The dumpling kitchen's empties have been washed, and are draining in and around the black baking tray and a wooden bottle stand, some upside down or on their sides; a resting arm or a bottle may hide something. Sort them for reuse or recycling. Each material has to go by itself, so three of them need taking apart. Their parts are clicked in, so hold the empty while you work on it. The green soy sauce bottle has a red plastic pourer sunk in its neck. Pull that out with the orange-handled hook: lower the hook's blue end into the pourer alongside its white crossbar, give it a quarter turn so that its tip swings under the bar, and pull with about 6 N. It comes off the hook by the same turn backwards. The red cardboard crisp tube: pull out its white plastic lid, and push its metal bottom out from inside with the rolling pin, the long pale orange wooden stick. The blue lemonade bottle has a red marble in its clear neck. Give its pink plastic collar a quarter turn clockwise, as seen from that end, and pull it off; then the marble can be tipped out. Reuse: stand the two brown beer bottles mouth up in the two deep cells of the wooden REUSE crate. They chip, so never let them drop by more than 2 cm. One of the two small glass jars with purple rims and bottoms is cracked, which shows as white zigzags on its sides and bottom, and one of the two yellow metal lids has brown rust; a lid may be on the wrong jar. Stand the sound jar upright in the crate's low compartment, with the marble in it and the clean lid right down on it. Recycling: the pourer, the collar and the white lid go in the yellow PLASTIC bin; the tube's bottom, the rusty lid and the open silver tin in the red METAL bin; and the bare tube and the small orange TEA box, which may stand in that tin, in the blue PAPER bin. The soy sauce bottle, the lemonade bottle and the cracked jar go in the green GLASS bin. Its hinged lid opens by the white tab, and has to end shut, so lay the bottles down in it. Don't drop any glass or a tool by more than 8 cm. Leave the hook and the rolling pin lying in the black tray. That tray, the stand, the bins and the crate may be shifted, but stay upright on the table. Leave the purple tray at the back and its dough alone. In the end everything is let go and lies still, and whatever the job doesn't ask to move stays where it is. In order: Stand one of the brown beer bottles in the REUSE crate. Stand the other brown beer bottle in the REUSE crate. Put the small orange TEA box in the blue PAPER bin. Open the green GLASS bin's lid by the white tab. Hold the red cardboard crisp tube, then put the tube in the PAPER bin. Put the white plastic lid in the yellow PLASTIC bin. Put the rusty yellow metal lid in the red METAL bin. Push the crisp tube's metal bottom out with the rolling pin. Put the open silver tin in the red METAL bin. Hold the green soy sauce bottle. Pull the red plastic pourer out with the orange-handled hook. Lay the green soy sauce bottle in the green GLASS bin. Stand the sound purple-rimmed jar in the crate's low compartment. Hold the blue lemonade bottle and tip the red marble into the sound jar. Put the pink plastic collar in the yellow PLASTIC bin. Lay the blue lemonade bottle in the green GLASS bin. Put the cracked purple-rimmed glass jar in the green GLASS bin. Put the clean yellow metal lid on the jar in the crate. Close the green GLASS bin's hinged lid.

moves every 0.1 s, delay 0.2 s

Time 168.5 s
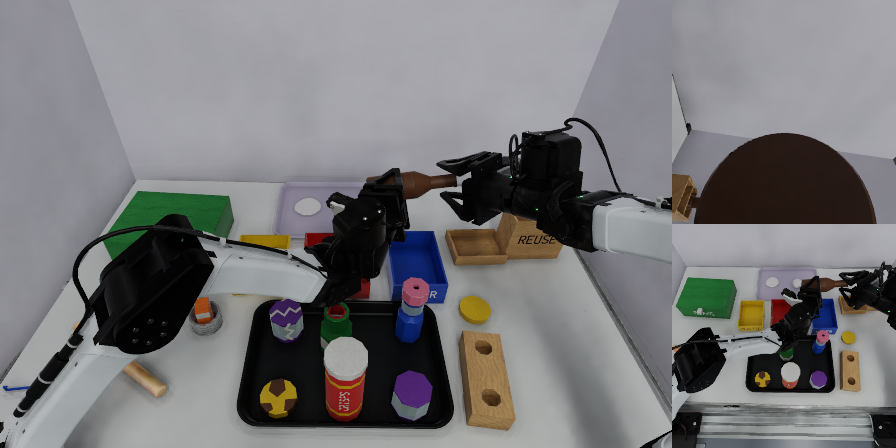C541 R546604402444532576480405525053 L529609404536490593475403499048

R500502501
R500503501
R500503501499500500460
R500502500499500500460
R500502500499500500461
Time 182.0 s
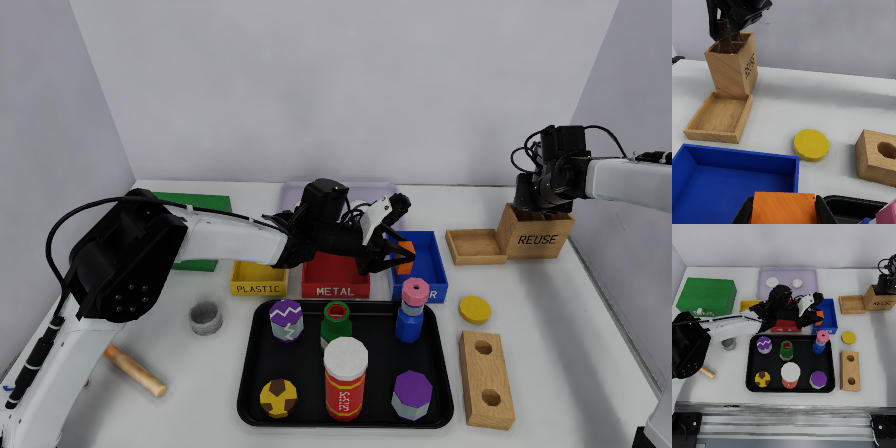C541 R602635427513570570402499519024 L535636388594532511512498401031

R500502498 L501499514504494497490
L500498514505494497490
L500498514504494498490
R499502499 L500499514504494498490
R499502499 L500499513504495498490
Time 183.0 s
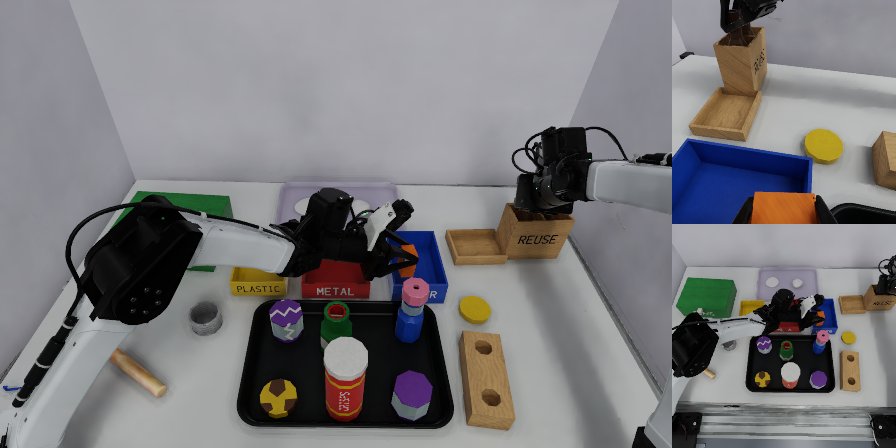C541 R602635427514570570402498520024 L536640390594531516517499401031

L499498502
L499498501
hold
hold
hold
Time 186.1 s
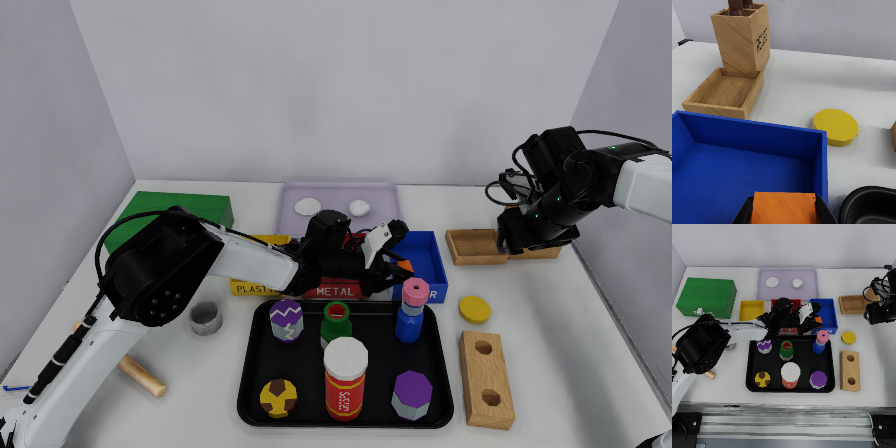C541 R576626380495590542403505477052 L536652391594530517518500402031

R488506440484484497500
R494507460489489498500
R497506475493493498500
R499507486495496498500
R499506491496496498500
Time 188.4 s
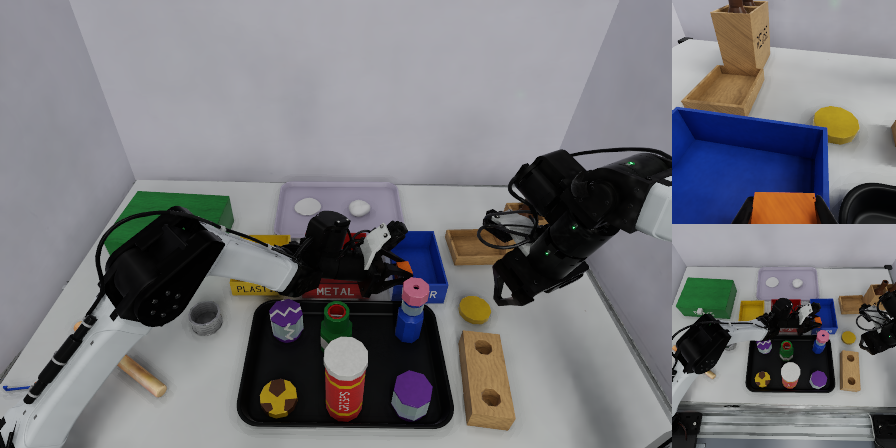C541 R569625357489596525411502455075 L535652391594530517518500402039

R448475548545519504500 L494492500
R434463542552524512500 L488486500
R424456523553524521500 L473486497494498504500
R420450509553523528500 L458485496489495509500
R423453492549518532500 L440489497479486518500
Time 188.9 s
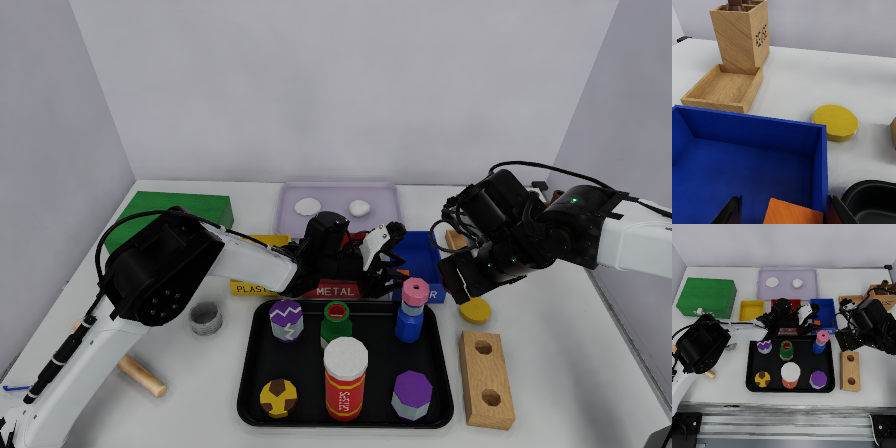C541 R550624366492580560409518463087 L534653391594531516517499402049

R426454481546515534500 L428493500471477525500
R435464470541511531500 L415492503469471528500
R441469463537508528500 L405493504470469529500
R457477461532508524500 L397495507473469528500
R469482461527507520500 L394497508477471526500
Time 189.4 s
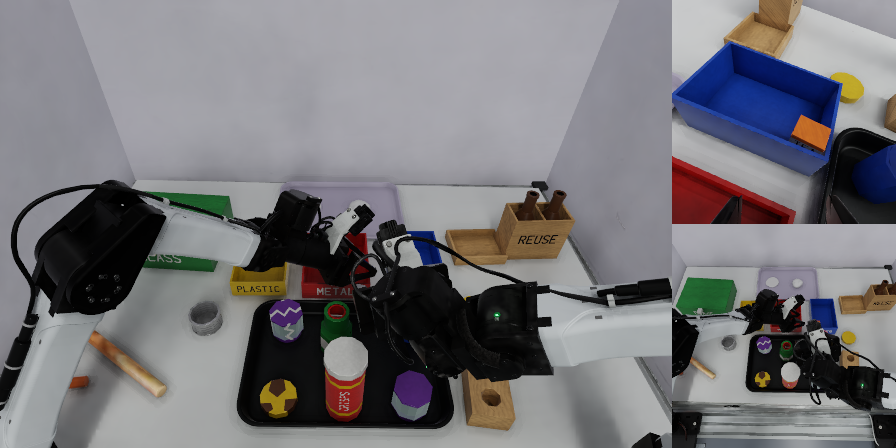C541 R517618354478538590405510472087 L512647392582553523537482409049

R484485466522508518500 L395495510481473523500
R493486469518509517500 L398491509484474521500
R502489475513509516500 L399490507486475520500
R508491478509508516500 L399488506488476519500
R511496486506506514500 L399486504489476518500
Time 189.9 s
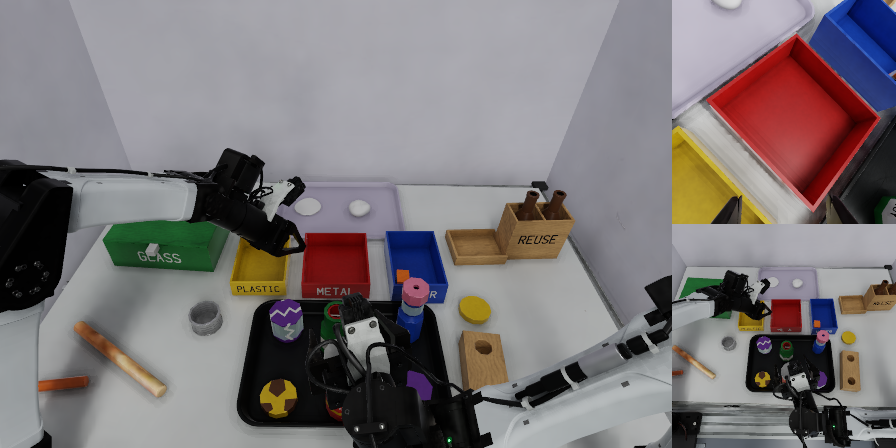C541 R503621337472509596404506471087 L476642399556576533570478432049

R510501491503505512500 L399484503490475517500
R507507498502504508500 L398484498489475518500
R505510502501503504500 L399484493488474518500
R503506503 L404487488488475518500
R502500502500501501500 L409489484487475517500
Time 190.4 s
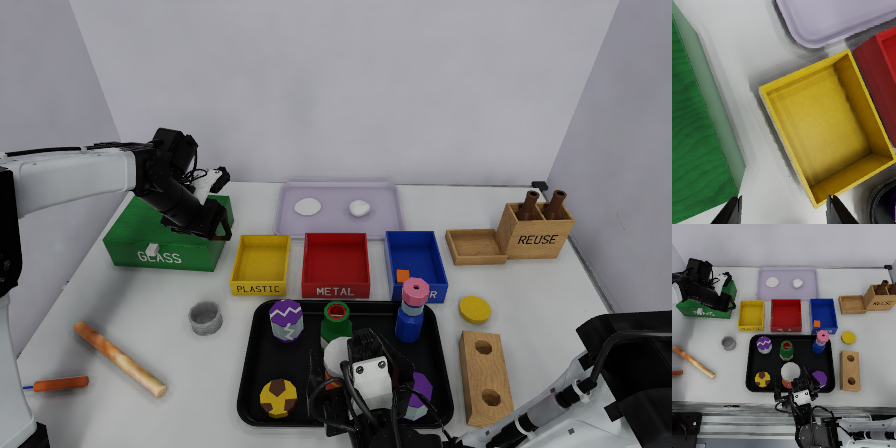C541 R504624332474500597403500474087 L438640403529589535591485461049

R502496502 L425493484489479515500
R502495502 L439494487492482512500
R502495502 L466503491494489508500
R502495502 L486511493496495505500
R502495502 L496510494497498503500
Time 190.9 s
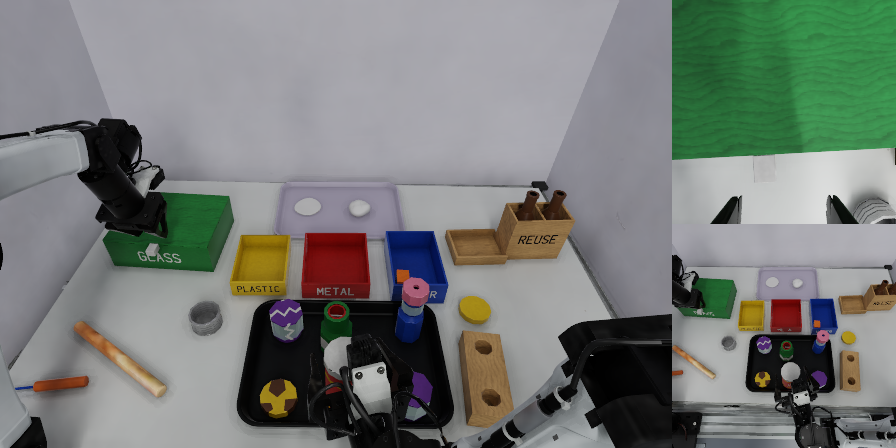C541 R504626332474499597403501474087 L409639402506596529599497488049

R502495502 L498509494497499502500
R502495502 L499509494496499502500
R501495501 L499508494496499502500
R501495500 L498508494496499502500
R501495500 L498507494497499502500
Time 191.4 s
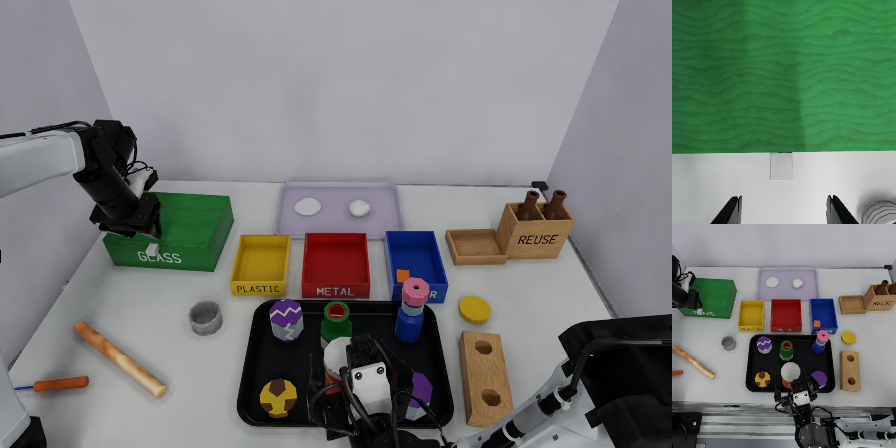C541 R504626332474500597403501474087 L407639402505596529599498490049

R501496501 L499506494497499502500
R501498501 L499505494497499502500
L499504495
L499503495
L500502495
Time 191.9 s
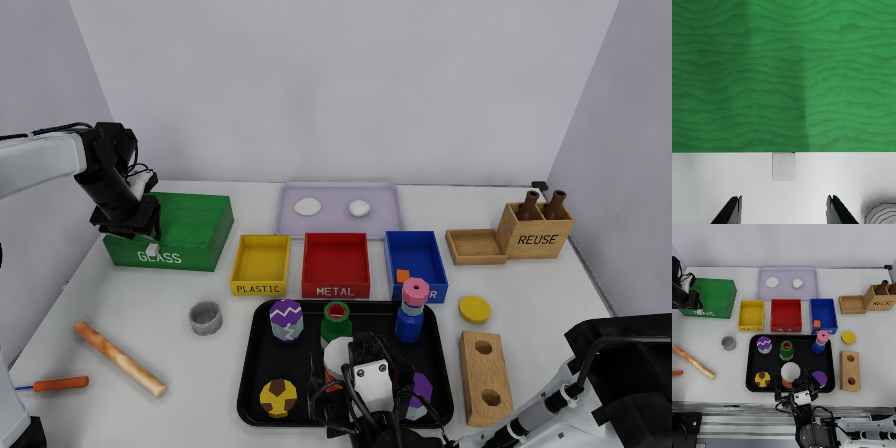C541 R504625332475499597403500475087 L407641401503596528600499491049

L501502496
L501501498
hold
hold
hold
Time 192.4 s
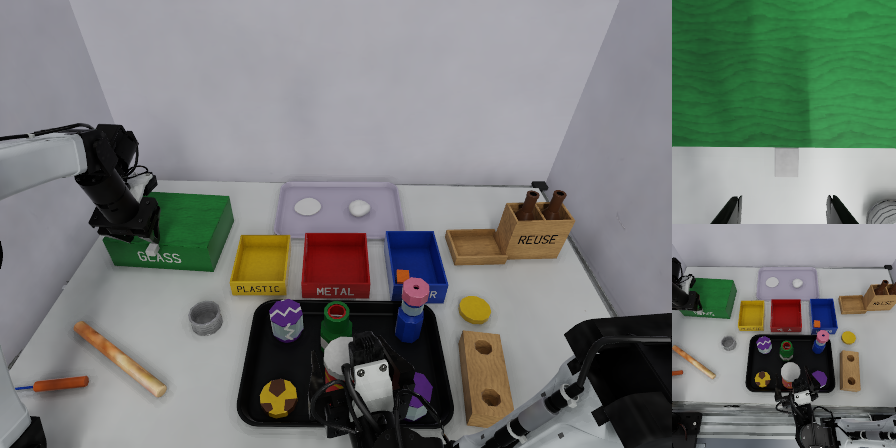C541 R504625332475499597403499475087 L406641400502597526600500492049

hold
L501503504502500500500
L501506508
L501516510
L501522514503500500500
L500525513503500500500
L500523512503500500500
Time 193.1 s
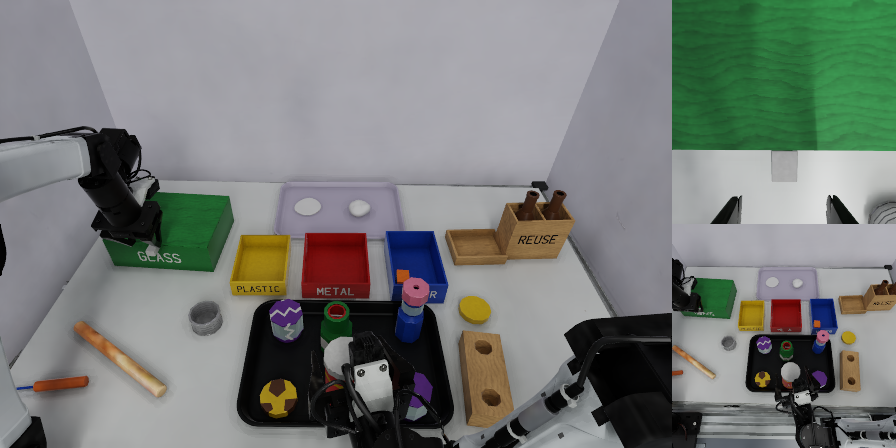C541 R504625332475499597403499475087 L407645400502597524600500491049

L500516511504500500500
L500509510504500499500
L500503509504500499500
L500499509504500500500
L500498508503500500495
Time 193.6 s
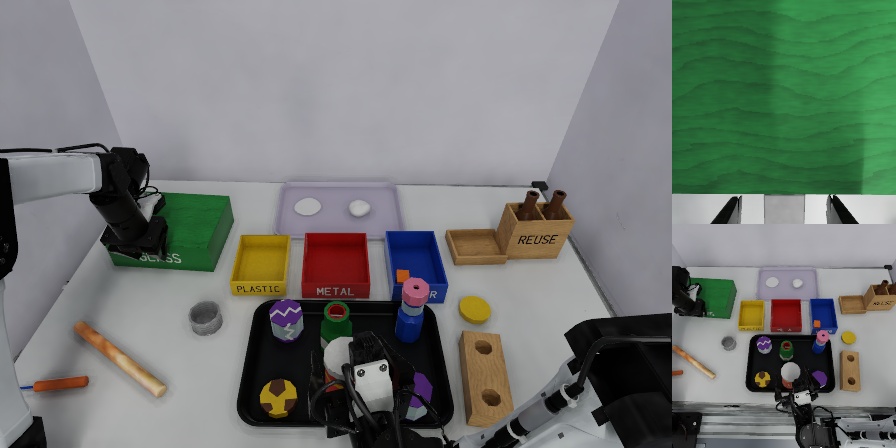C541 R504625332475499597403499475087 L407653400502598522600500491049

L500499507503500500495
L500498507503500500494
L500497507503500500494
L500497506503500500494
L500498505503500500494
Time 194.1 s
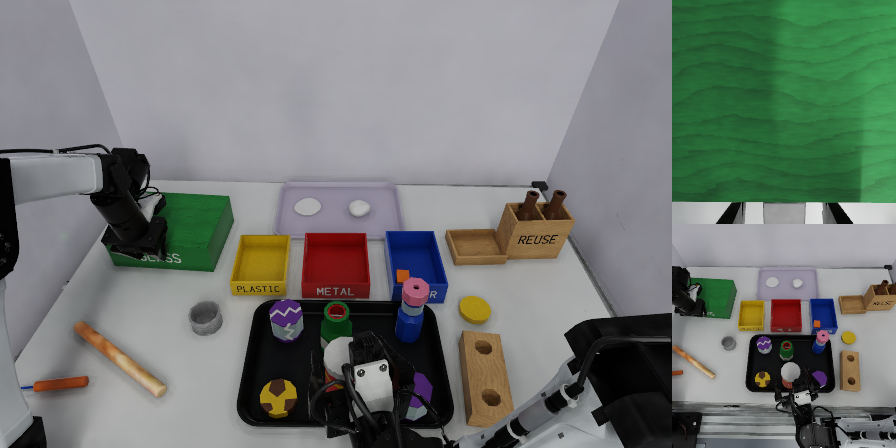C541 R504625332475499597403499475087 L407654401502597522600500491043

L500498504502500500494
L500498502501500500494
L500499500500500500494
L500499500500500500494
L500499500500500500494
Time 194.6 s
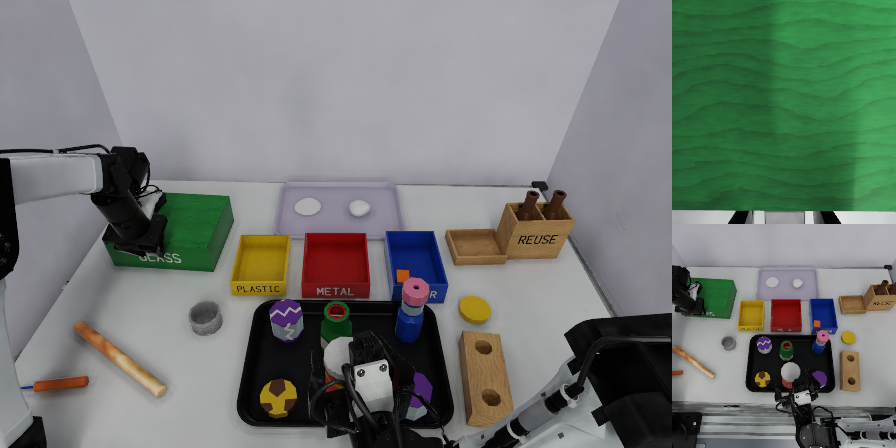C541 R504625332475499597403499475087 L407653402502597525600500491033

L500499500500500500494
L500499500500500500494
L500499500500500500494
L500499500500500500494
L500499500500500500494
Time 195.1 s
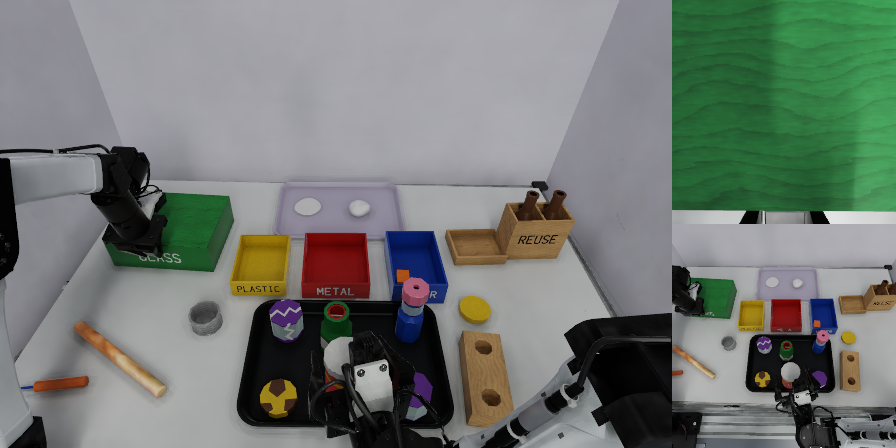C541 R504625332475499597403499475087 L407653402502597525600500491023

L500499500500500500494
L500499500500500500494
L499499500500500500495
L500499500500500500495
L499499500500500500507
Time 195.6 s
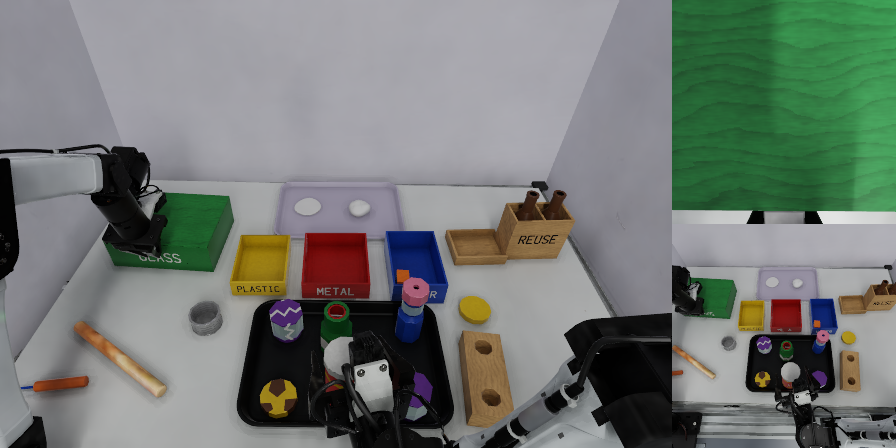C541 R504625332475499597403499475087 L407653402502597525600500491018

hold
hold
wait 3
R497504500500498502500 L501488505507500499500
R494507501500496504500 L503476511513500498500
R493518504500496504500 L503462514521501497500
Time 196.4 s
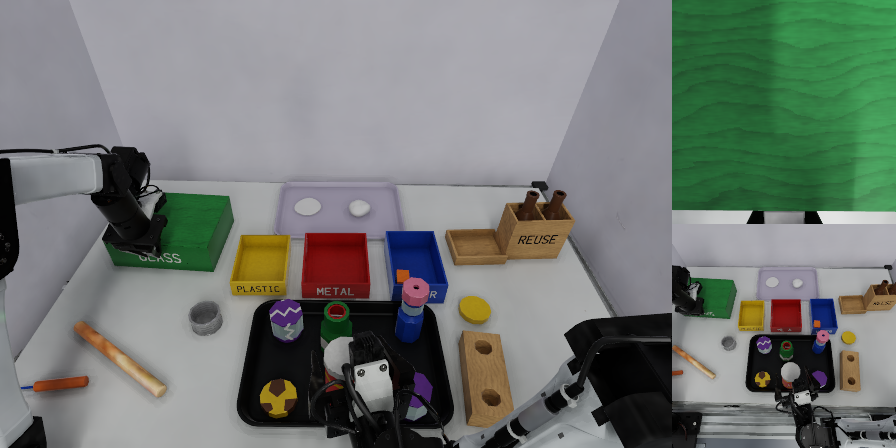C541 R504625332475499597403499475087 L407653402502597525600500491018

R494530507500497502500 L504448517528501496500
R494536510 L504436521534501496500
R494537511 L505430525536501496500
R494533510500498501500 L505432529537501496500
R494530509501498501500 L505434531537502496500
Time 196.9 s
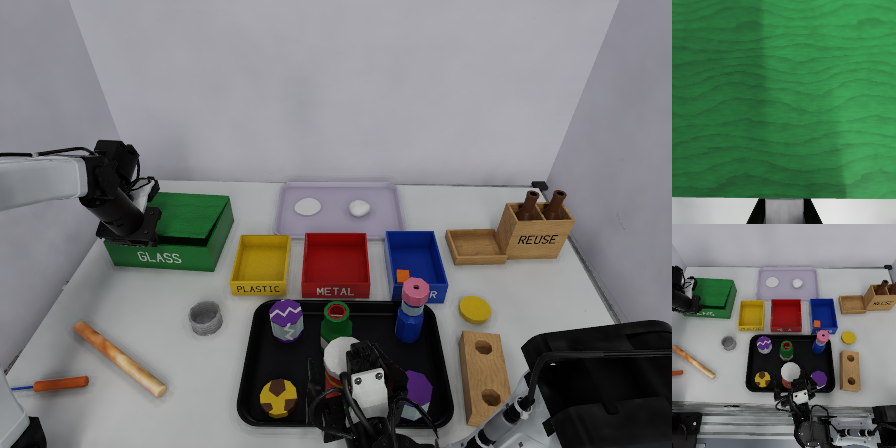C541 R503633334474499596404497474087 L407644403503591542600500492018

R494520507500499501500 L505433535538502496500
R494512505 L506429539540502496500
R498504504500500501500 L506424543543502496500
R501503503500501500500 L506420547545502496500
R502504503 L507423551546502496500
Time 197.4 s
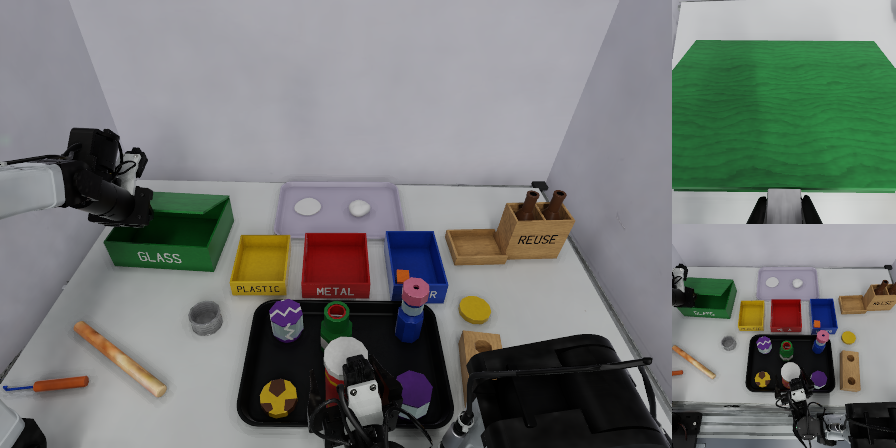C541 R502643336474500596404499474087 L408631409505576565600500492018

R502505503 L507428552545502496500
R501504503 L507433551544502496500
R501505503 L508438548543502496500
R501505502500501498460 L508436548543503496500
R501505502500501499460 L508433547544503496500
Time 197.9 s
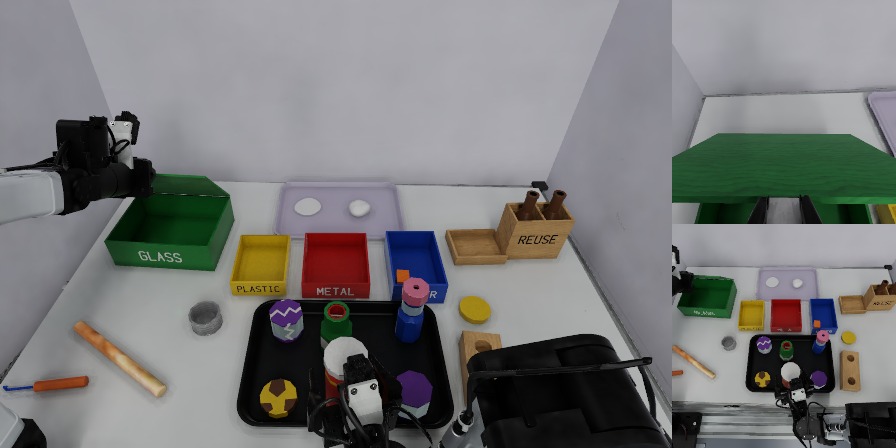C541 R502643336474499596404499474087 L409616423507546588600500492018

R500505502500500498460 L508438545543502497500
R500505501500500497460 L509441543542503497500
R500497501500500496460 L508448541540502497500
R500489502500500495460 L506454538539502497500
R500482502500500496490 L506462535536502497500
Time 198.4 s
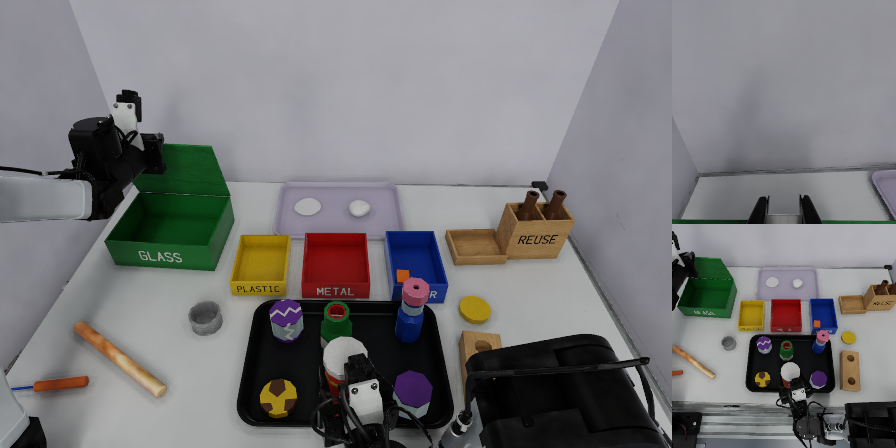C541 R503643336474499597403498474059 L410607440508511599600500492018

R501476501500500497490 L505468532534502498500
R501477501500500500490 L505475526528502498500
R501478499500500504490 L505479521524502499500
R501482499500500505490 L504482514519501499500
R501484499500500505490 L504484510516501499500
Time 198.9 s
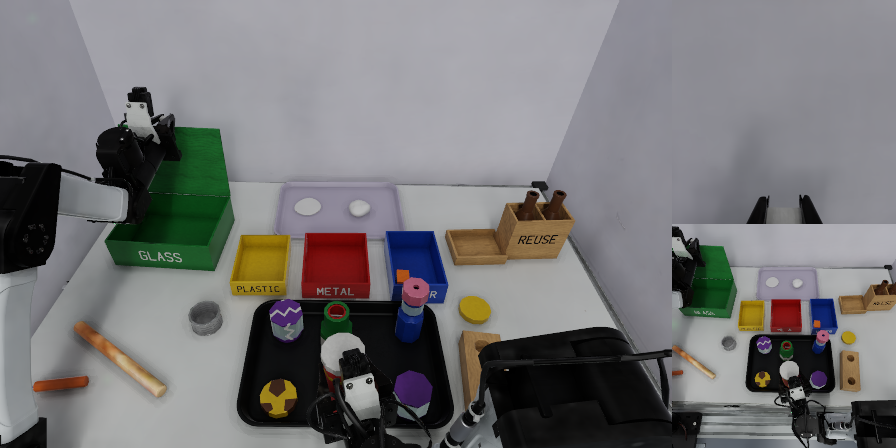C541 R502642337474501597403504474059 L411605456508482598600501492018

R501484499500500505490 L503484506514501499500
R501484499500500505490 L503485505513501499500
R501485499500500504490 L503486504512502500500
R500487499500500504490 L503487504512502500500
R500493499 L500494501509501500500
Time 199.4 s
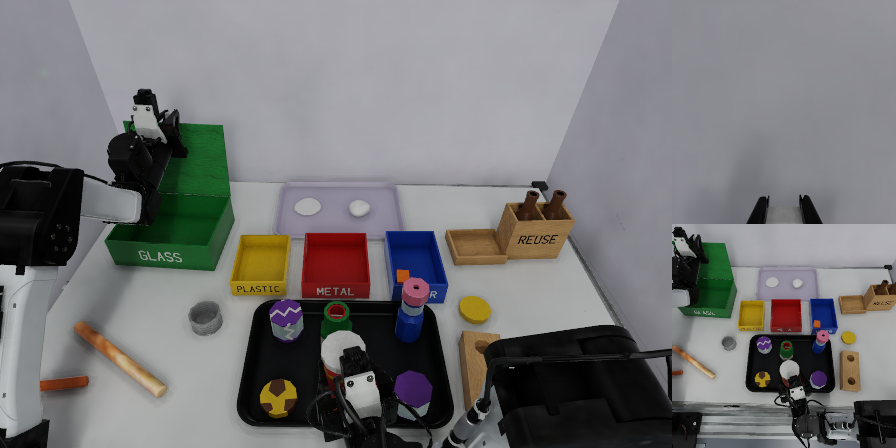C541 R502640337474500597403503474059 L412605461508472596600501492018

L499500499506500500500
R500503499 L499500497504500500527
R500503499 L500500497504500500527
R500503499 L501500497503500500519
R501503499 L501500497503500500500
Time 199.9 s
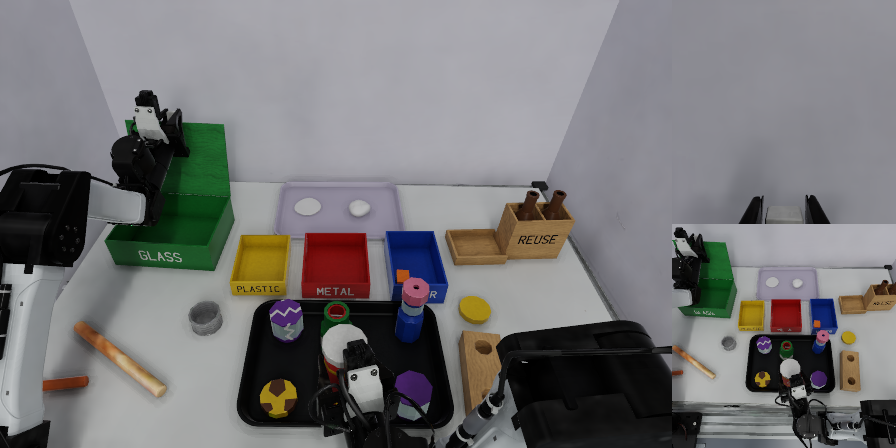C541 R502637337474500597403499474059 L412605463508469595600501492034

R501503500 L501499497503501500500
R501503500 L500499497503501500500
R500502500 L500500497503501500500
L501501498
L501502499
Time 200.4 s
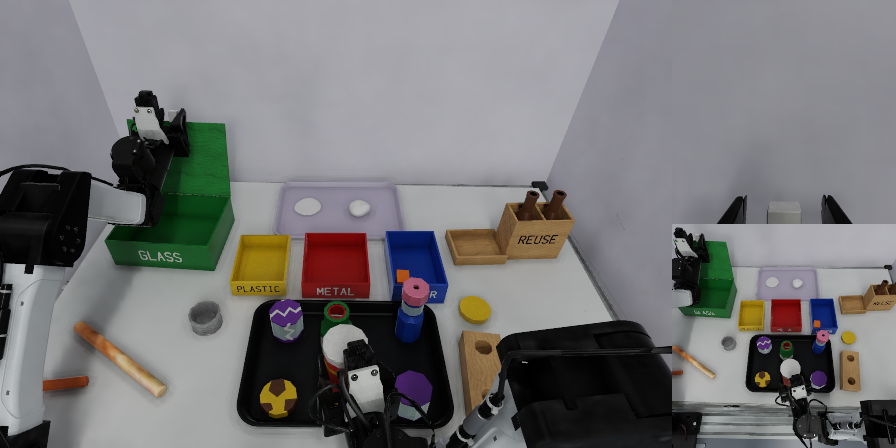C541 R503637337474500597403499474059 L412605463508467594600501492043

L501502499
L501502500
L501502500
L501503500
L501503500
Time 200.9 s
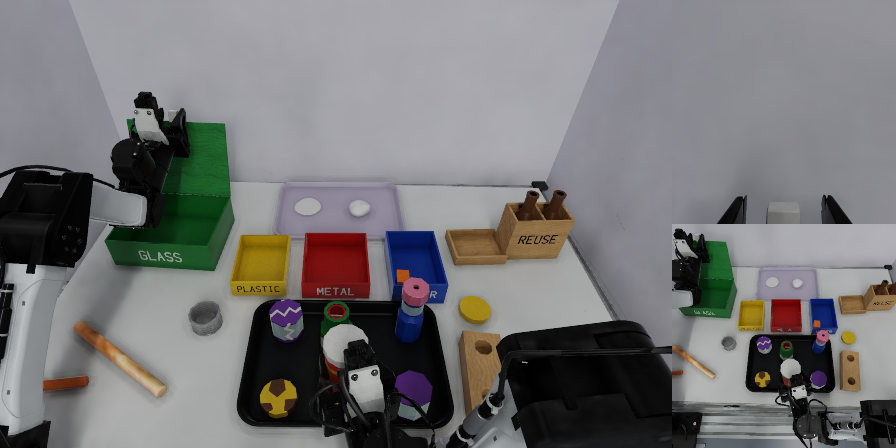C541 R503637337475500597403499475059 L412605462508465593600501492043

L500502500
hold
hold
hold
hold
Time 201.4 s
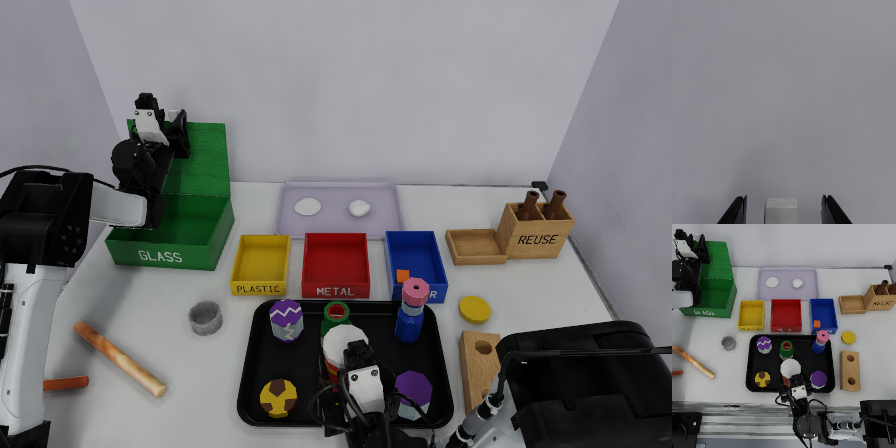C541 R503637337475500597403500475059 L412605462509465593600501491043

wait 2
R498496500501498496490 L499498493501499500500
R496492499501497492490 L499495486502499500500
R486475499503489485490 L500498474500501501500
R476457499504481479490 L502491465500503501500
R466427507511468476490 L518487458493512506500
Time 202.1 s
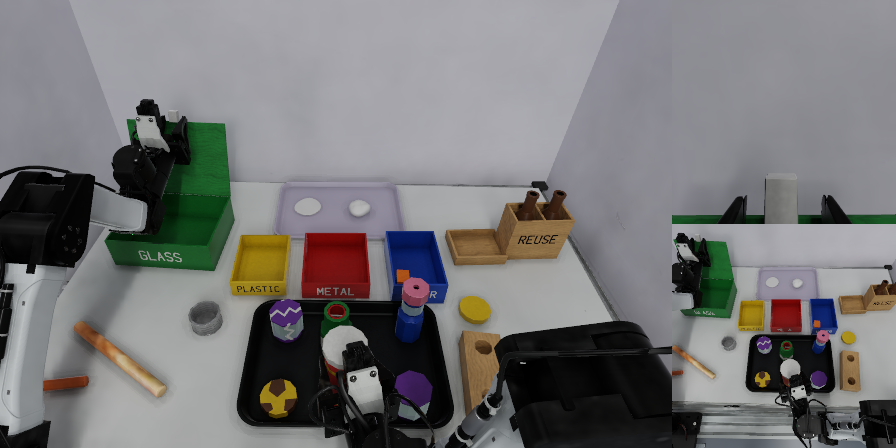C541 R503638337474500597403504474059 L412610460509469595600501491043

R461409515517459475490 L532475454490521510500
R469415539524460478490 L554462446489531517540
R476430555528463482490 L570461440489538524540
R486466565524468485490 L580469435492540529532
R493490566520470487490 L586481433494541532508
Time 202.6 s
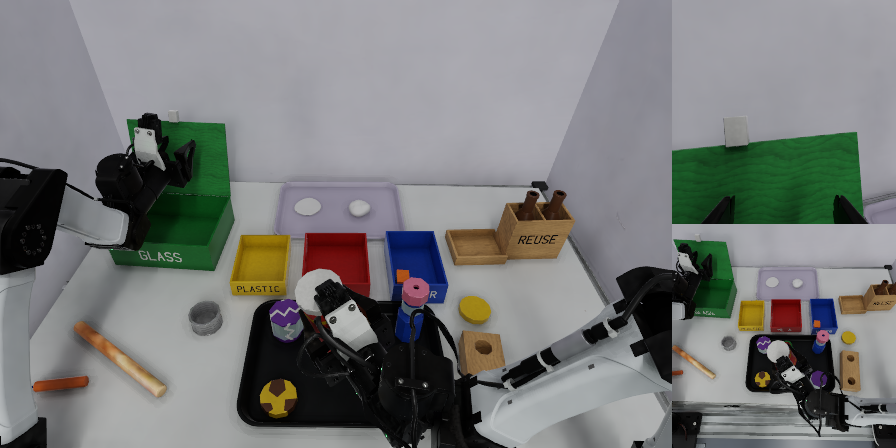C541 R495613347446497584418528449059 L420612444528486595596507472070

R500500550515475490490 L587491432499541534505
R503504537512478491490 L583495432502541535500
R502491519510484496490 L577498429506541535500
R501478510510488500490 L573496426509542534500
R499478502508492501490 L568490422511543532500
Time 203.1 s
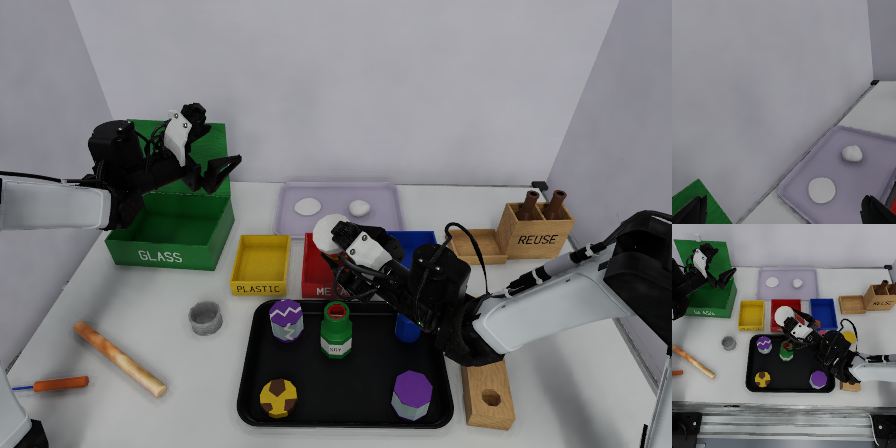C541 R501617377431500572437548439059 L450602422571507570564536432089

R500482498506495501490 L564488417512545530500
R500483497505497502490 L554493415508543528500
R501482498505498503490 L545499414503542527500
R501480498505498503490 L533502419498536524500
R501480498505498503490 L524502424495531522500
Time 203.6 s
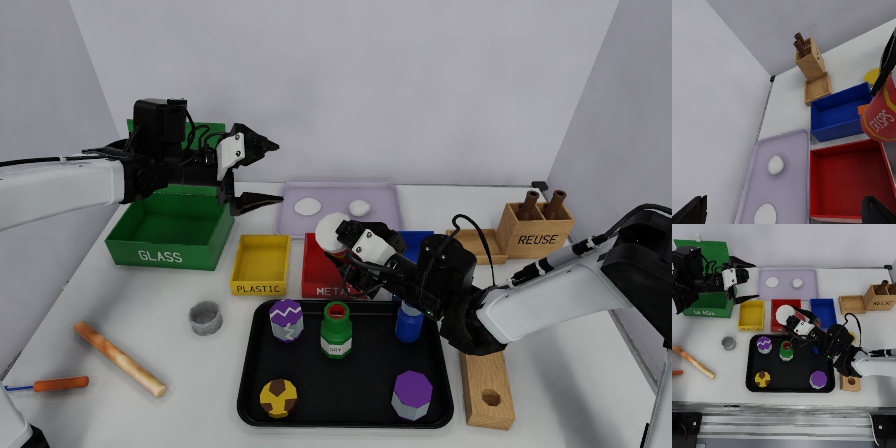C541 R501617378426501567443551436059 L478600396590532528505558419089

R501480498505498503490 L521510442493522518500
R501479498506498504490 L520516458493515515500
R501479499505499504490 L519513475494509509500
R501480499505499504490 L517506488497505503500
R501481498504500504490 L510498496
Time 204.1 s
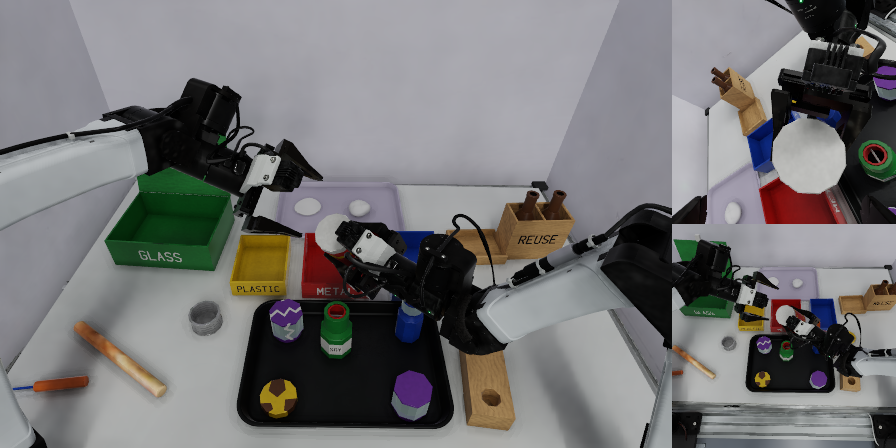C541 R501618378425501566444552435059 L491599375586551498467554423089

R501483499504500504490 L506493499
R500489500503500503490 L503491501
R500496500 L503491502
L503491502
R499503501 L503491502
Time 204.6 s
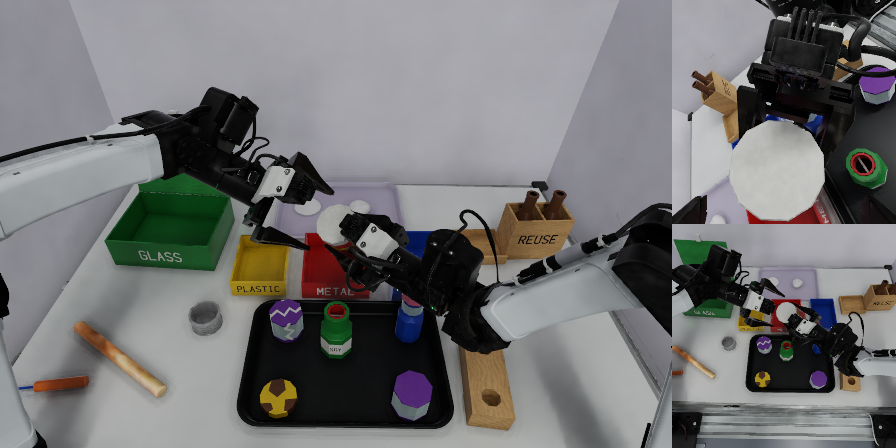C541 R501612378425495566442552437059 L494602372585553494463551423089

R499504501 L502492501
R499504501 L501495500
R499504501 L501498499
R499504501
R499504501
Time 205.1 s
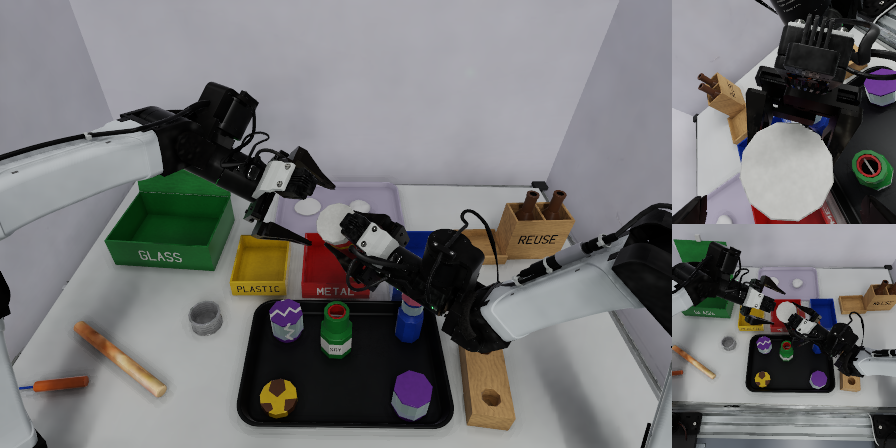C541 R501612378425494565442552438059 L494600373585552495464553423089

R499504501
R499504501
R499504501
R499504501 L505499499501500502500
R500503501 L511497499502501503500
R500503501 L518499500502501502500
R500503501 L520504500502500501500
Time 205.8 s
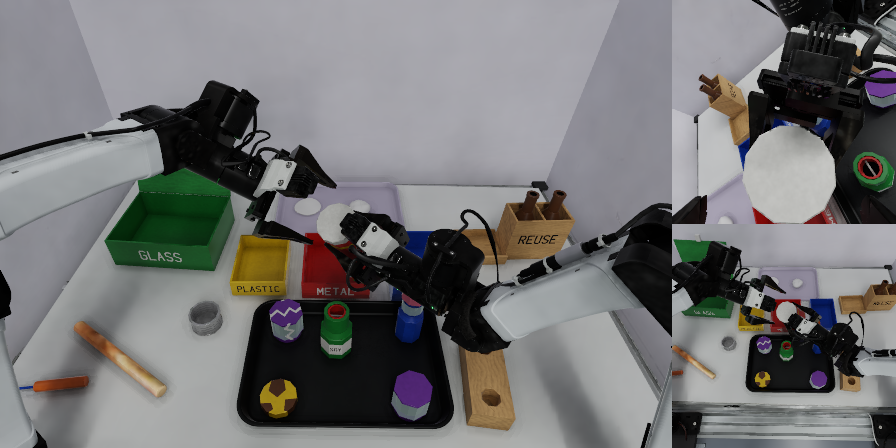C541 R501612378425494565442552438059 L496599373585552495463553424089

R499503501 L515511500
R500503501 L512510501500499501500
L505512501500499501500
L500517500498499502500
L498515501
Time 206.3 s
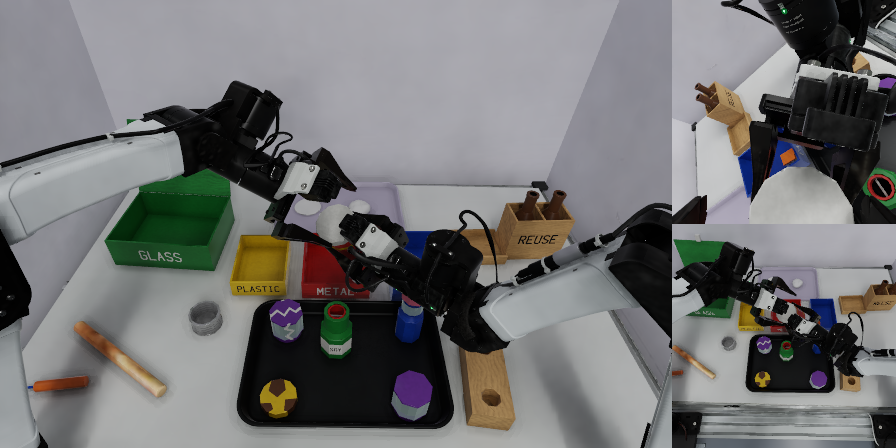C541 R501612378425495566442552438059 L502600371585553494461553425089

L498514501
L498511501
L498510501
L498510501500499502460
L498510501500499502460
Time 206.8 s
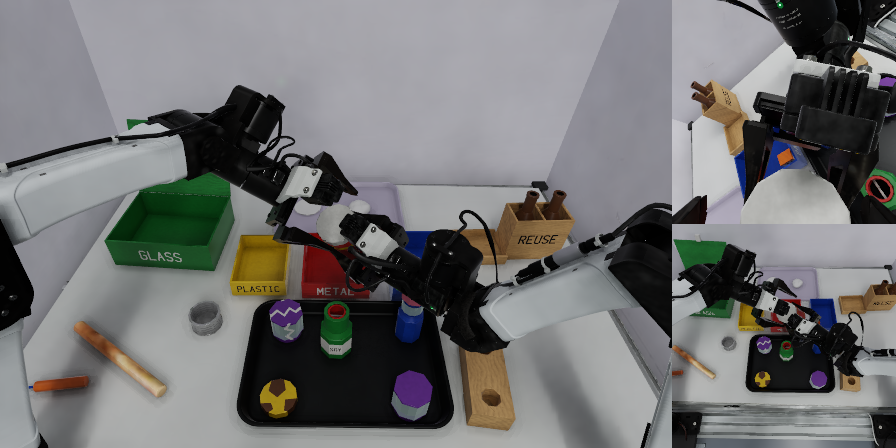C541 R501613378425495566442552438059 L503601371584553493461552424089

L498509501500499502460
R498500497 L498505502500499501460
R498499496 L498505501500500501460
R498498497 L498504501500500501460
R499497498 L499503500
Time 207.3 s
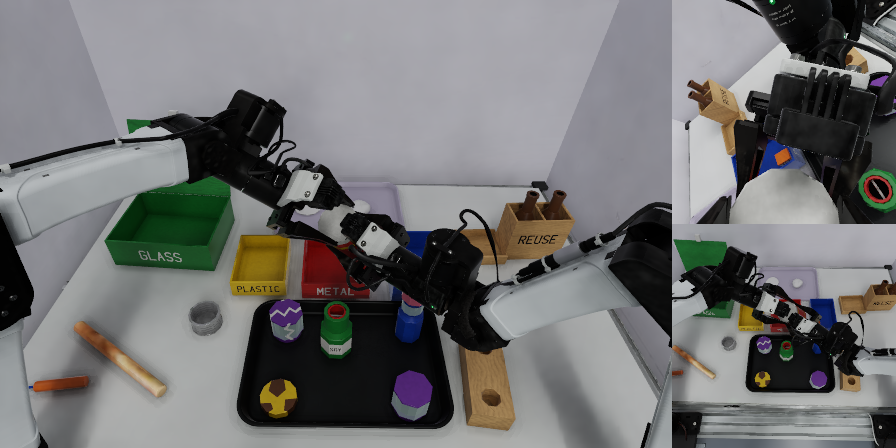C541 R502613379425496566442552438059 L503603371584554493461552424061

R499497498 L499503500
R499497498 L499503500
R499497498 L499503500
R500497498 L499502499
R499497498 L499502500
R500497499 L499503500
R500497499 L499502500
R500497499 L499502499
R500497499 L499502500
R500498499 L499502500
R500497499 L499502500
R500497499 L499502500
R500498499 L499502500
R500498499 L499502500
R500498499 L497501499498500499490
R500498499 L495500499497501498490
R500498499 L491495495496501499490
R500496500 L488489492496500500490
R500496501 L486484490496499501490
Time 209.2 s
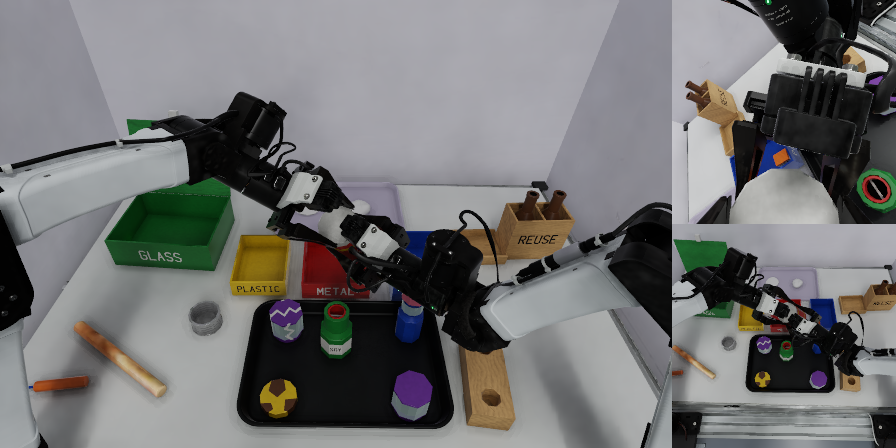C541 R502614378425497566443552437059 L503604371584554492460552424061

R501496501 L485479488496499500490
R502496502 L484474487497499500490
R503497504 L485470488
R504500506 L486469489
R505501507499503499490 L486467491500499498490
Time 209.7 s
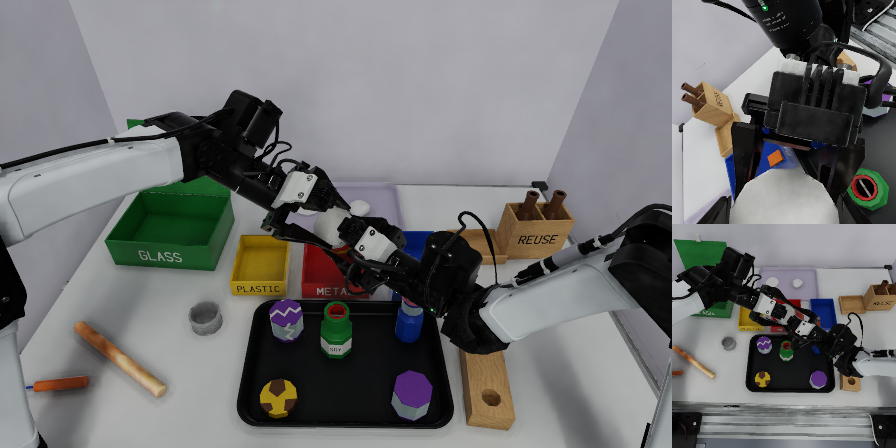C541 R500613376423495563444552436059 L501602368583554490459550424061

R506503508498504498490 L490471494502498498490
R506504508498504498490 L493473497503498497490
R506505508498504498490 L493474498503498497490
R506505508498504498490 L493474498503498497490
R506505508498504498490 L493474498503498497490
R505504507498504498490 L493474498503498497490
R505504507498504499490 L493473497503498497490
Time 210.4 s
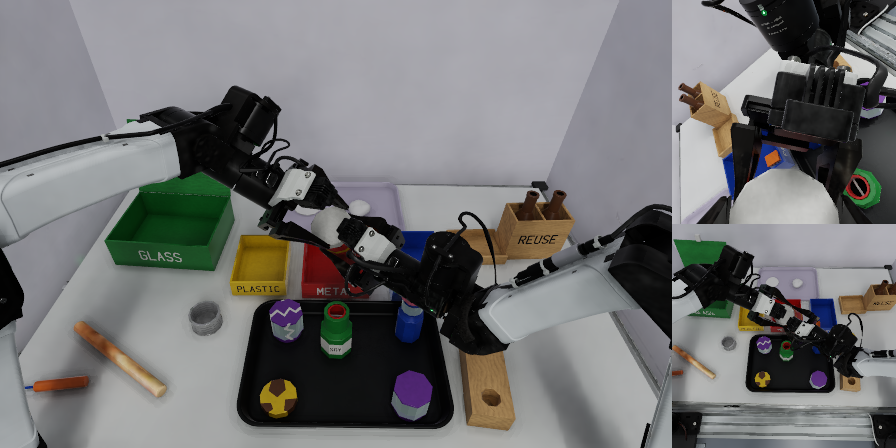C541 R499612375422493562445553436059 L500601367583555489458548423061

R506504506498503499490 L493474497502499497490
R506506505498503499490 L494476496502499497490
R505507504498503498490 L495482497
R494507491498496498490 L502488501501500496490
R484506481498491498490 L507493503502501496490
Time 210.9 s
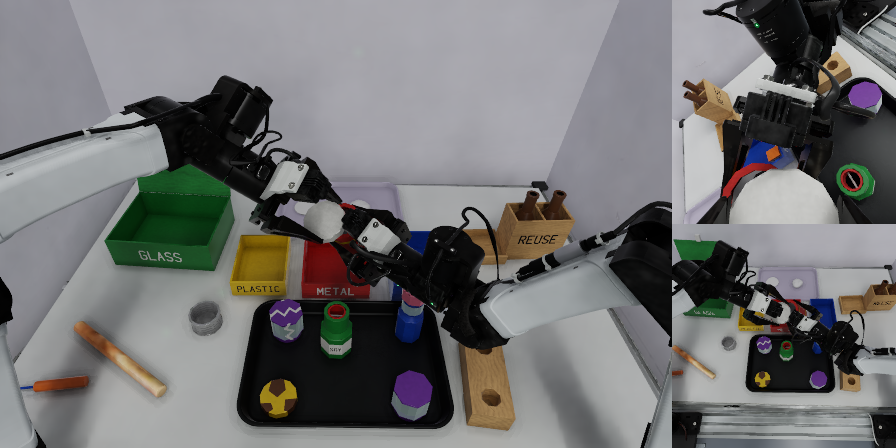C541 R504611381428493569438553441059 L497597366582556492459548423061

R483505480498490499490 L508495503502502496490
R487504484499492499490 L507496503502502496490
R492504490499494499490 L507497503502502497490
R497504495499496499490 L506499502501502497490
R500504498 L505501501
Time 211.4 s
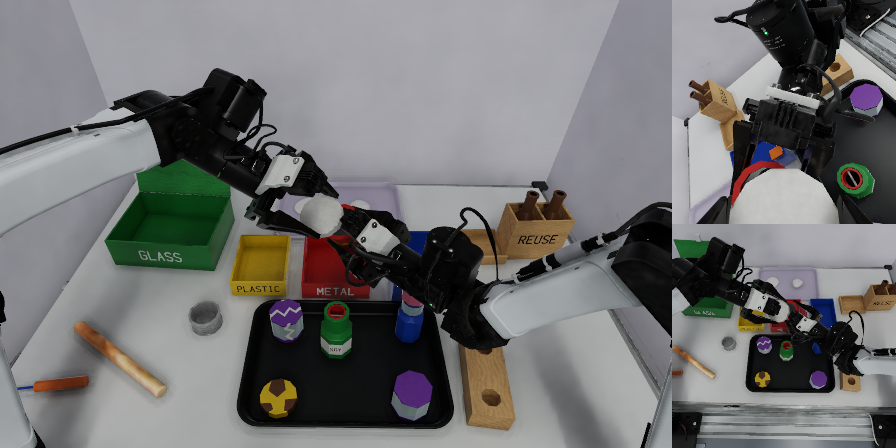C541 R502612379427495568440553440059 L497595366583555493461550423061

R501502499 L504503500
L502505500
R502499502 L501505499
R502499502 L500503499
R501500502 L499502498
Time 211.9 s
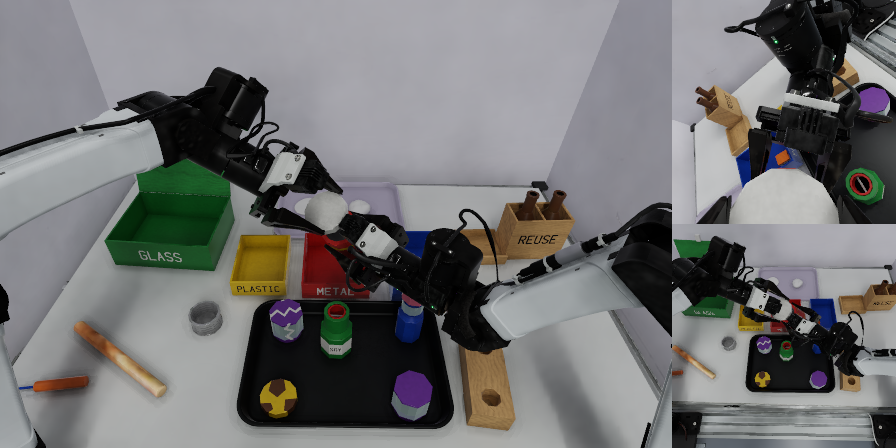C541 R501613378424496565443552437059 L498594367584553492461551424061

L499502498
L499502499
L499502499
L499502499
L499502499
L499502499
L499502499
L499502499
L499502499
L495499493499501502490
L490497488498502504490
L474506495496501508490
L460513505495499510490
L451528526495494512490
L448541542494489513490
